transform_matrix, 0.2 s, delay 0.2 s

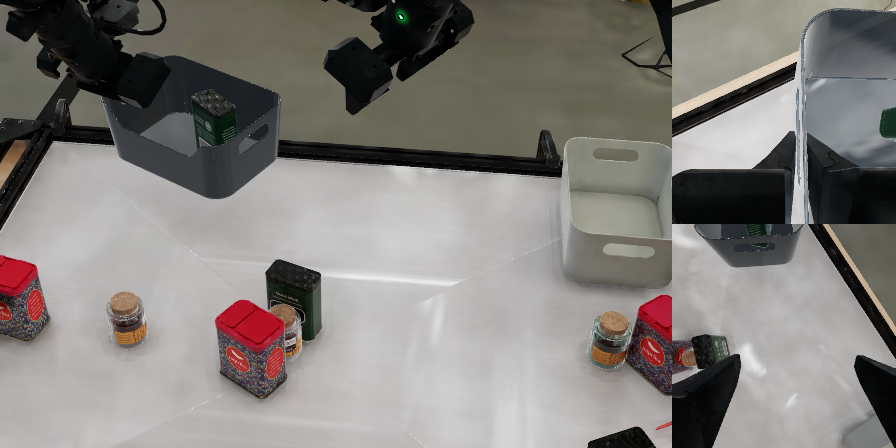R 160 -60 248, 22 31 -92, 84 -55 2, 79. L 279 260 134, 41 -29 -86, -46 -88 8, 2. Camera -747 -124 817, 76 9 -64, 12 -99 0
right matrix: 0.499 0.838 0.223 0.160 0.777 -0.546 0.314 -0.060 0.385 0.017 -0.923 0.248; gripper: 0.079
left matrix: 0.785 -0.464 0.410 0.279 -0.369 -0.882 -0.293 0.260 0.498 0.079 -0.864 0.134; gripper: 0.002

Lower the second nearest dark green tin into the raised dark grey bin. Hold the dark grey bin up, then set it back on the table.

right matrix: 0.498 0.838 0.223 0.160 0.777 -0.545 0.314 -0.060 0.385 0.017 -0.923 0.248; gripper: 0.080
left matrix: 0.762 -0.517 0.390 0.298 -0.414 -0.852 -0.319 0.301 0.497 0.082 -0.864 0.103; gripper: 0.000
